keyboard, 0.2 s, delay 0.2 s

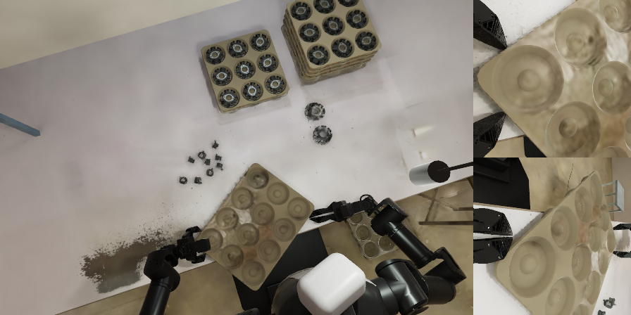R 336 1446 8, -78 59 -21, -25 1 97, 1. L -146 1456 -99, 40 91 9, 22 1 -98, 92. Camera 1464, 0 98 19, 100 0 0

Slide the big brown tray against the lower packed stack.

R> d2 r2 w6 L> d5 r1 s1 q1
